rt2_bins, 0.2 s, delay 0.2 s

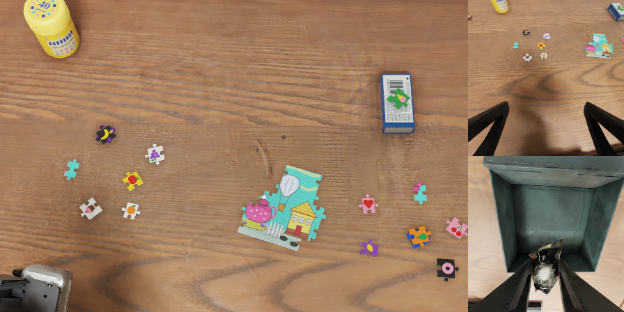R 338 -430 144, 12 -3 -99, 9 -99 4, 31. L 136 217 120, 70 -17 -69, -19 -98 4, 91. Camera 5 1 850, 39 7 -92, 6 -100 -5

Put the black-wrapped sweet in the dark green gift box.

0 126 130 103 130 130 128 176 128 128 128 128 128 128 0
